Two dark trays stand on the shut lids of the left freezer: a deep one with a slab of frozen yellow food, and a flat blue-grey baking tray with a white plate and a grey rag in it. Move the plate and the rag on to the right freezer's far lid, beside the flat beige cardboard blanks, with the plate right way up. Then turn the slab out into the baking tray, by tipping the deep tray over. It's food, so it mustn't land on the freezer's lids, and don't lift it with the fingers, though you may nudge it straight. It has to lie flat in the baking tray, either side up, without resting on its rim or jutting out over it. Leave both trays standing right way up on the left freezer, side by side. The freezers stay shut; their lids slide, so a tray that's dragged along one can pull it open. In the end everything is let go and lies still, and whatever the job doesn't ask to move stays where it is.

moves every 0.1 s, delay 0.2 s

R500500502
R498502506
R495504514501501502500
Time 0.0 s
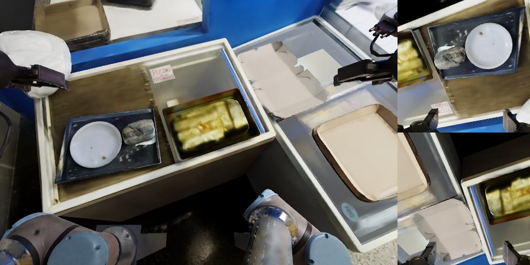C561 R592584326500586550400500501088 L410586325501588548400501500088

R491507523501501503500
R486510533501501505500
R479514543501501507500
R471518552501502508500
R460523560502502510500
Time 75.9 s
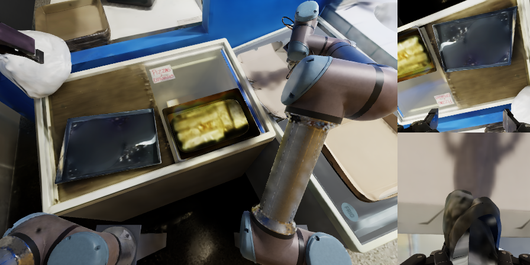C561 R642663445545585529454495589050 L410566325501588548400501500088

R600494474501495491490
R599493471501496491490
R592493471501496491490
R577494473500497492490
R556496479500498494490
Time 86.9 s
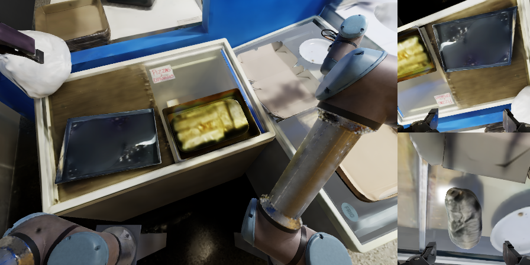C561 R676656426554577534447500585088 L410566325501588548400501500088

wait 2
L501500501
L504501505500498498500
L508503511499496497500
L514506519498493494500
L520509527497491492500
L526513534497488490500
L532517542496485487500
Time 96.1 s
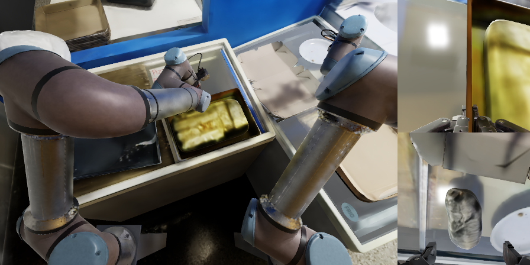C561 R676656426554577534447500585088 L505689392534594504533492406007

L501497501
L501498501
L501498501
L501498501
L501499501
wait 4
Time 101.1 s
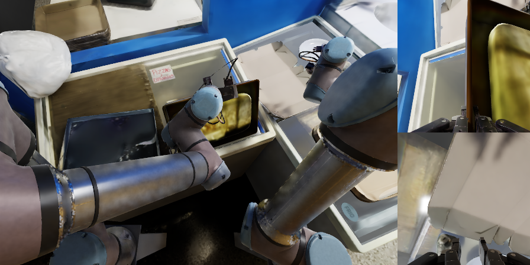C561 R637655399541581543427500568027 L514644370510568573523569432009

R481498488499497500495 L500481497
R481498488499497500490 L499481499
R482499488500497500492 L500480500
R482499488500496501495 L500480500
R486499491500497501495 L500484500
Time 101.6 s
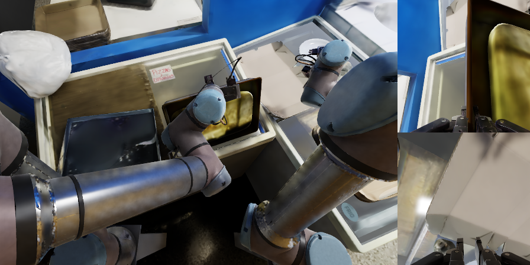C561 R631655395539581544425501566018 L514638369509566575523572434009

R486499492500497501492 L500485500
R487499493500497500495 L500486500
R487499493500497500495 L500487500
R488499493500498500495 L500487500
R489499493 L499488501
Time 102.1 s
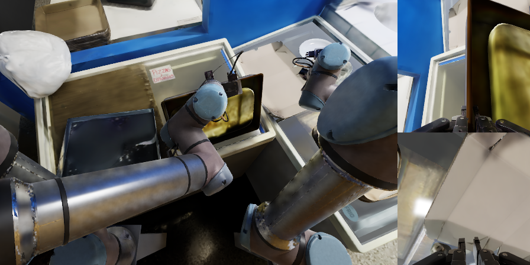C561 R627655392537581545423500563011 L514634369509566575523572434009

R490499494500498500495 L499489501
R491499494500498500494 L499489501
R491499495500498500494 L499490501
R492499495 L499491500
R492499496 L499492500
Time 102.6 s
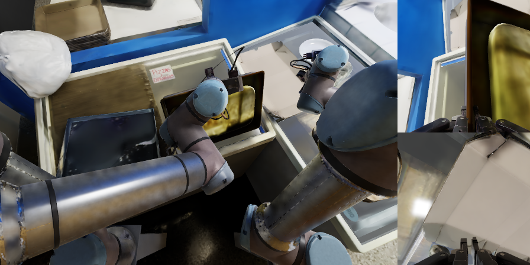C561 R624655390536582545421500562005 L514631369509566575523572434009

R493498496 L499492500
R494498497500499500500 L499493501
R494498497 L500493501
R495499497 L500494501
R495499498500499500498 L500494501
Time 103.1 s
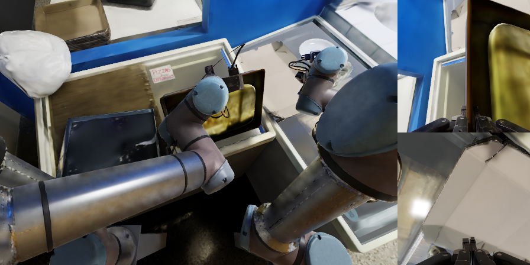C561 R622655389535582546421500561003 L514629369509566575523572434009

R496500498 L499495500
R496499498500499500490 L499495500
R496499498 L499496500
R496499498 L499496500
R496499498500499500498 L499495501
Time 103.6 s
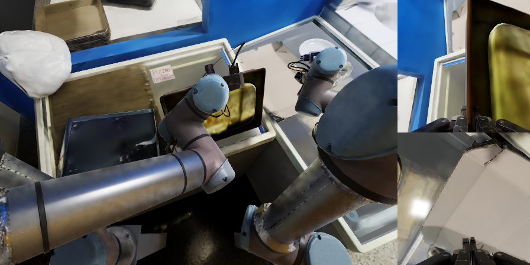C561 R621655388535582546421500561003 L514628369509566575523572434009

R496499498 L499495501
R496499498 L500495501
R496499498500499500500 L500495501
R496499498 L499495500
R497499499 L499496500
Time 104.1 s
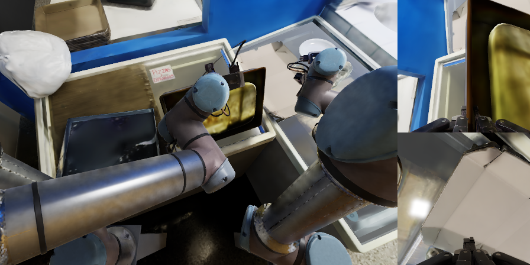C561 R620655388535582546420500560001 L514627369509566575523572434009

R497499500 L499497500
R498499500 L499497500
L499498501
hold
hold
hold
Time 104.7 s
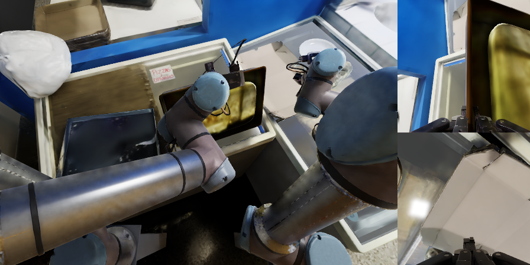C561 R619655387535582546420500560001 L514626369509566575523572434009

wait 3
L497501502
L487501510498501501492
L471502522496501502492
L451503535495501502492
L430502548493501502492
L408501557493502502492
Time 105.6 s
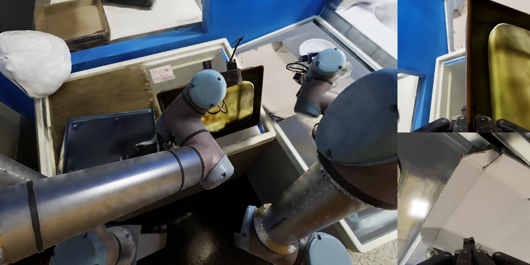C561 R619655387535582546420500560001 L510626372508567574522571433009

L389499563493503502492
L409499549495503501492
L396496548496503501492
L384492546497504500492
L405493535498503500492
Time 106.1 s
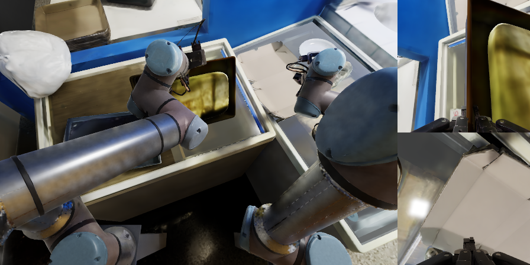C561 R619655387535582546420500560001 L482626388508572569519567428009

L388489534499504500492
L377484530501505500492
L400486522502504500492
L387482519503505500492
L381479512505505500492
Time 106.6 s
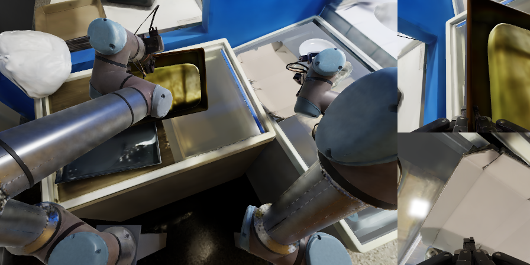C561 R619655387535582546420500560001 L448622399511573568516566427009

L372476507507506501492
L398480503506504501492
L402480498507504501492
L412480494507504501492
L421481492507503502492
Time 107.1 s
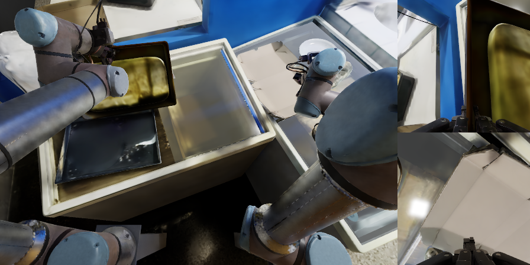C561 R619655387534582546420500560001 L415616402513569571513570429009

L436485492506503502492
L458490494504502501492
L476494497
L488497499
L495499500
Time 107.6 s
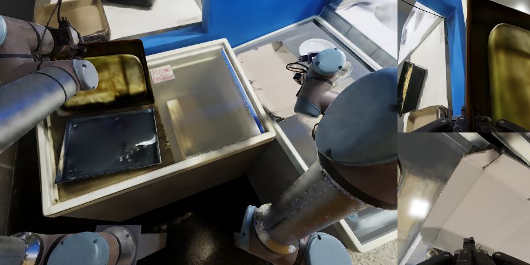C561 R619655387534582546420500560001 L395611400514565574509574433009

hold
hold
hold
hold
hold
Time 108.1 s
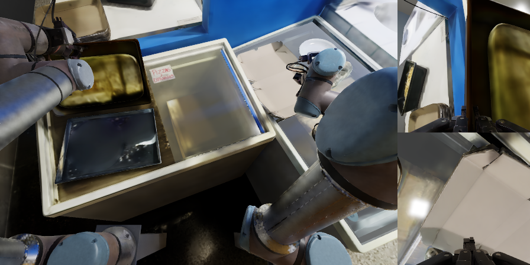C561 R619655387534582546420500560001 L394611400514565575509574434009

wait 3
R497500501500499501500
R490501504501500502500
R477503509503500504500
R461505514505500506500
R442508519507501508500
R424510522509501511500
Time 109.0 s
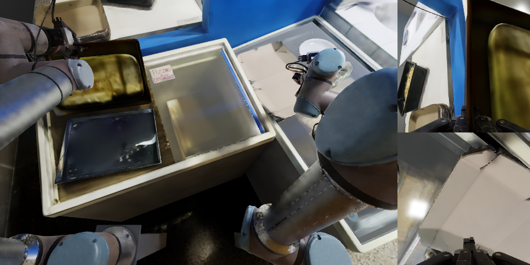C561 R616655388533582547420498560001 L394611400515565575509574434009

R406512524510501514500
R388515523511501517500
R372516520511502520500
R397513514509501516500
R387514508508501519500
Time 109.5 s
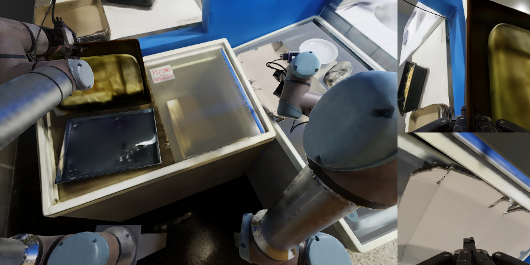C561 R590659395523581555422481560001 L394611400515565575509574434009

R375516502508501521500
R399513500506501517500
R381515493505501521500
R367516485504501524500
R391513485503500520500
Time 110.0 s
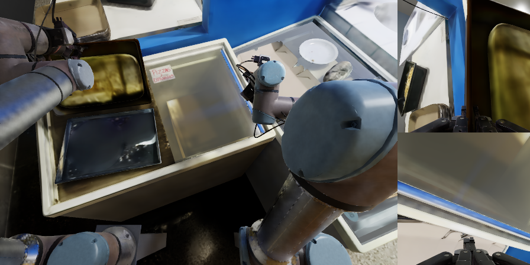C561 R557663397508579561429462559001 L394611400515565575509574434009

R374515475502500523500
R362516464501500526500
R388513468500500521500
R374515455499500524500
R365517442496500526500
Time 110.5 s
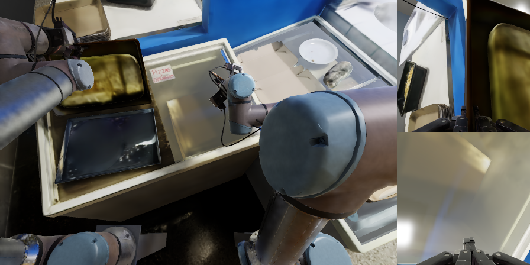C561 R519667391489577563440444558001 L394611400515565575509574434009

R391514450496500521500
R380515437494499524500
R375516424492499525500
R400512436493499520500
R393514422491499522500
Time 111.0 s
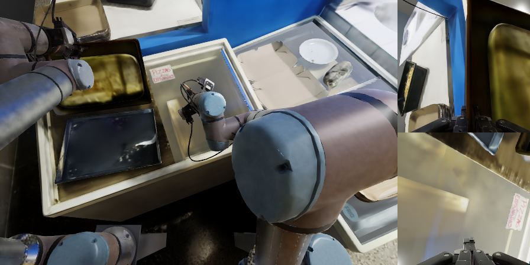C561 R484672376471574560455434560001 L394611400515565575509574434009

R392514410488498523500
R415511426490499518500
R411512414488498520500
R412513405486498520500
R431510423489498516500
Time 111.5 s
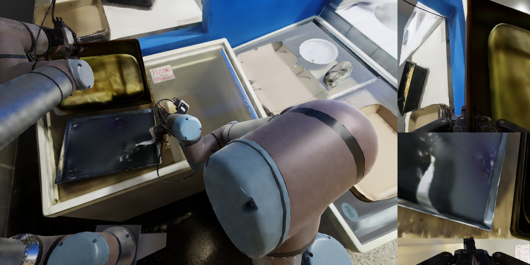C561 R453675353454572552470432567001 L394611400515565575509574434009

R430511413487498516500
R434511409486498515500
R435511402484497515500
R439511400484497515500
R446510405484497513500
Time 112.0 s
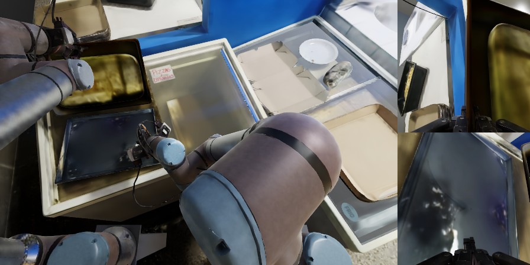C561 R431679327441569542480437575001 L394611400515565575509574434009

R456508415486498511500
R466507430489498508500
R477505449492498506500
R485503466495499504500
R492502480497499502500
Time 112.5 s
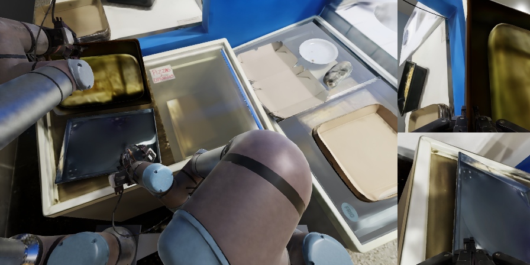C561 R417681302432567531485446583001 L394611400515565575509574434009

R496501489
R498501494
R499500496
R499500497
R500500498
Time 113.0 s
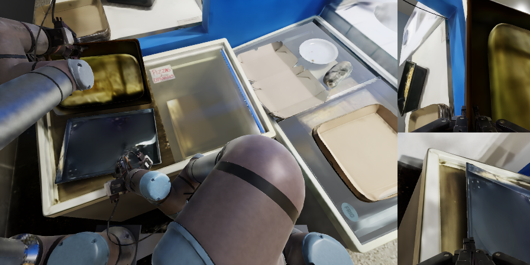C561 R415682297431566529485448584001 L394611400515565575509574434009

hold
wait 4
R498501500 L501501498501500500492
R497503500 L502502496502500501492
R494506499 L503503491504500501492
R492509498 L505504488506501502492
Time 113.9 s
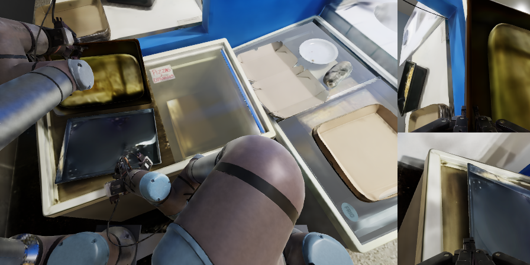C561 R415682296431566528485449584001 L394612399515565575509574434009

R490512498 L506504485508501502492
R489513498 L506503482510501502492
R489514498 L506502481511501502492
R489514498 L505501480511501502492
R490513500 L505500479511501502492
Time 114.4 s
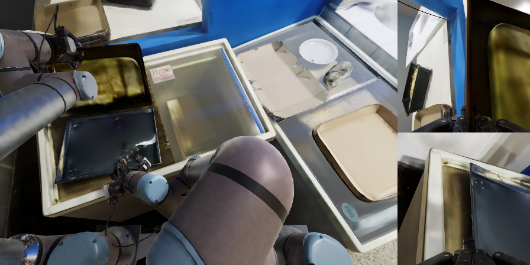C561 R413685296431566528485449584001 L395613395514559579508579439009

R491512503 L505499479511501502492
R491512505 L505499479511501502492
R492511507 L505498479511501503492
R492511508 L505498479511501503492
R492510509 L505498480510501502492
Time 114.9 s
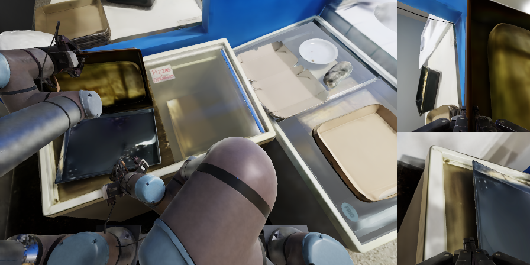C561 R410689296431566528485449584001 L396613389513550585505586449009

R494508507 L504499485508500502492
R495507507 L504499486507500501492
R497506506 L503499487507500501493
R498504505 L502499490505500501493
R499503504 L503499489505501501493
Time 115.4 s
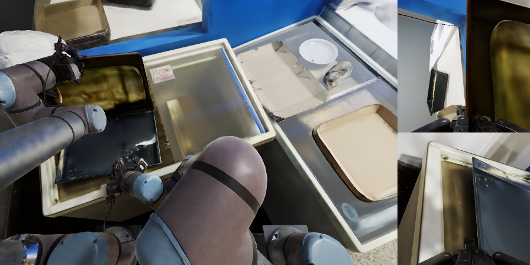C561 R408691298431566528485448584001 L398613384513543590503590457007

R499502503 L503498489505501501493
R499502502 L503498490505501501493
R500501502 L503498490505500501493
L503497491504500501493
L502497491504500501493
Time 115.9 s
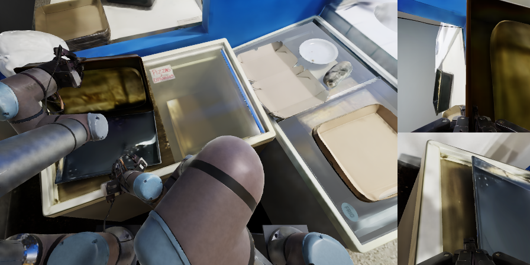C561 R408692299431566528485448584001 L398613381513538592502592461007

L502497493503500501493
L502498493503500501493
L502498494503500501493
L502498494503501501493
L502500494
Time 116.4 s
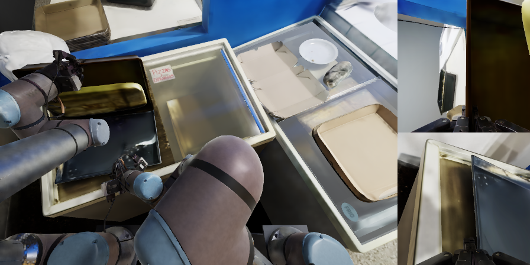C561 R408692299431566528485448584001 L399612379512535593501594465008

L502501494502501501493
L502502494
L501502495502500500493
L501502495
L501502496
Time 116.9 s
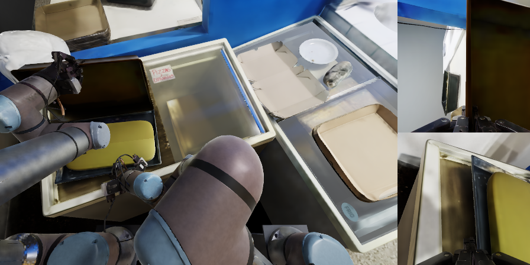C561 R408692299430566528485448584001 L399611377513532594500595468007

L501503496501500500493
L501503496
L501503496
L501503496501500501493
L501503496
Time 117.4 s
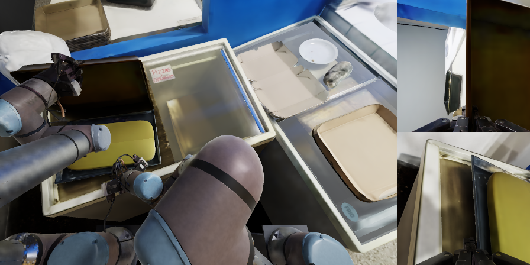C561 R408692299431566528485448584001 L399610376513530595500595470007

L501502496
L501502496501500500493
L501502497
L501503498
L501503499
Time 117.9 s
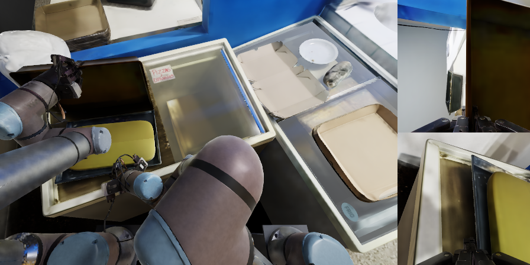C561 R408692299431566528485448584001 L400610374513528595500596471007

L501504499
L501504500
L501503500
L500502500
hold
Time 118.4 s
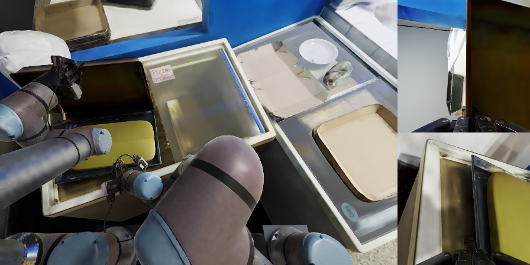C561 R408692299431566528485448584001 L400611374513528595500596472007

hold
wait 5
R501498498 L500499500497500500493
R502496496 L500499500494500499493
R505493493 L500498500488499498493
R508490490 L500497499482499496493
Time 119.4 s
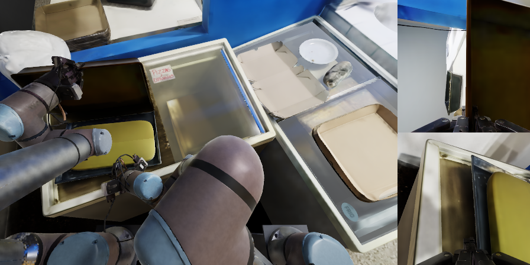C561 R408691299431566528485448584001 L400611374513530595500595470007

R507491490 L500498499484499496493
R509489489 L500497499481499496493
R509488488 L500497498479498495493
R508490490 L501498499482499496493
R510490490499500503515 L501497498480498496493
